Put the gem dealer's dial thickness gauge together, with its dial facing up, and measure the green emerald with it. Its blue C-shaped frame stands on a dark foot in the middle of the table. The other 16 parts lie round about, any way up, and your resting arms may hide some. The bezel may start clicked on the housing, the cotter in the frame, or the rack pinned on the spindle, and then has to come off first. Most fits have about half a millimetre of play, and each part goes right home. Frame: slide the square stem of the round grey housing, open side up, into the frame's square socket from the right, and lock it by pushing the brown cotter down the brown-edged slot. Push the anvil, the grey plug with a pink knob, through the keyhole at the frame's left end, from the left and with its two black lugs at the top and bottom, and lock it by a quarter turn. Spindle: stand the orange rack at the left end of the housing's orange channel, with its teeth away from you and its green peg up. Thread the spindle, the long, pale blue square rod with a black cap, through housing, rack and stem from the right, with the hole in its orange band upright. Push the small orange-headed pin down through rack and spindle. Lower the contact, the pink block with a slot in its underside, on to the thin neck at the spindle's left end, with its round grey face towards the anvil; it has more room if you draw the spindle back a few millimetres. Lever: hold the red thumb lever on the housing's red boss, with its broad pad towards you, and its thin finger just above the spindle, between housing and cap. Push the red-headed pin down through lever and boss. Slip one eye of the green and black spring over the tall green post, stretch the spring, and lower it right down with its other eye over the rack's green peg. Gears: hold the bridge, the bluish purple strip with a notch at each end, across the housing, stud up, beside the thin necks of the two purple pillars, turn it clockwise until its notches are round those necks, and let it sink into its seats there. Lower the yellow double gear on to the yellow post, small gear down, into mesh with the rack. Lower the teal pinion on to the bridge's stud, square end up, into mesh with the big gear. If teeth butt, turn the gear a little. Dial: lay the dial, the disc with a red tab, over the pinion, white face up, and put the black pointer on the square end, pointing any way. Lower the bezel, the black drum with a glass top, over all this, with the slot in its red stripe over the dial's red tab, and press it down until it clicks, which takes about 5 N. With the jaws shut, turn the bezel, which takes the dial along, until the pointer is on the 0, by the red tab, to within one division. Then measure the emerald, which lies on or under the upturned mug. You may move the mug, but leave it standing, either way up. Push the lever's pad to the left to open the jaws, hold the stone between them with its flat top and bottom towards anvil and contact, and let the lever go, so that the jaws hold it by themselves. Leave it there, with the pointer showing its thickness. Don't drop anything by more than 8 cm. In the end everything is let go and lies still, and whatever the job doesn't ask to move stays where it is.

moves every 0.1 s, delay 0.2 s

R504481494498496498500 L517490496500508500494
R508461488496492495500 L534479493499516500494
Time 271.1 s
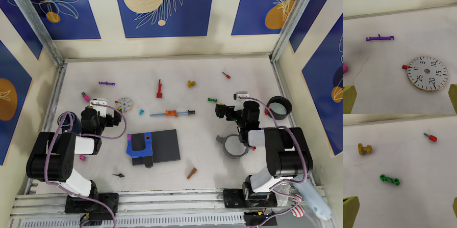C559 R559722393479543588598516516093 L423722391509539592599504489093

R509446485496490494500 L543475491500521500492
R507440487497488493500 L548473492501523500495
R502459483492486494500 L544479494500522500500
R501475477487486494500 L542484494499521500500
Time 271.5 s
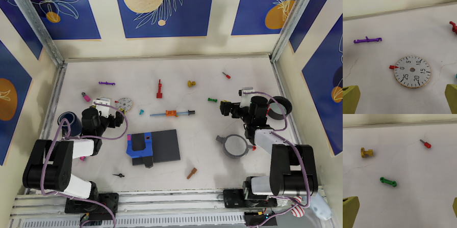C559 R562713391479545586598513517093 L429720388517541590598503480085

R502475475487485494500 L543483494501522500500
R501469475490485494500 L542482494502521500500
R501461475492485494500 L543481494503521500493
R500460473492484494500 L543479494503522500493
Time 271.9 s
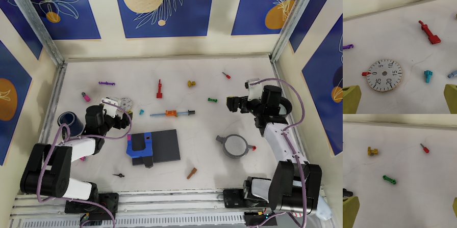C559 R566699387474553580596508526093 L442717385536543583591501459083

R500462473492484494500 L542479494503521499500
R501462471492483494500 L542480494503521499500
R501465469490482494500 L544484492503522499500
R501470470489483495500 L542487492502521499500
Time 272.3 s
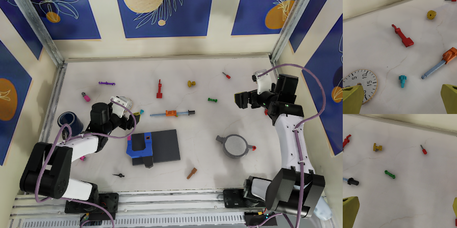C559 R570685382470559575593502536093 L454715383551544574582500443077

R496486476490486498500 L545491491501523500494
R491500481492490501500 L548493490500525500494
R489506485493492502500 L541493491501521500500
R492503491496495503500 L542493490501522499500
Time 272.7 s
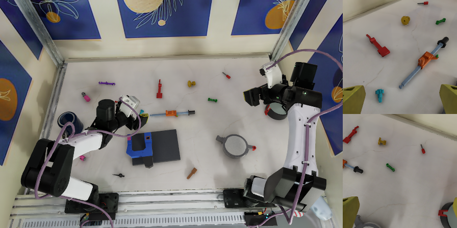C559 R573675377467566568589498545093 L466713380565543563570500429073

R493499495498495503500 L544495488501523499500
R494497497500496503500 L539495490501521499500
R496496498500497502500 L541495489501522499495
R498495499 L543496487500523499495
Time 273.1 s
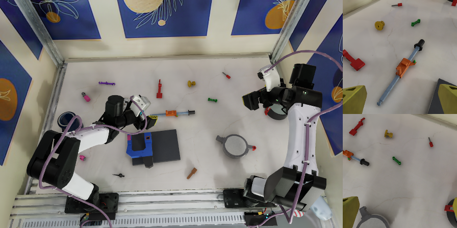C559 R571677374464569563587501549093 L478713378576543549555499416072

R499496500 L539496489500521499500
L540497487500522499500
L542499485500523499500
L537499487500521499500
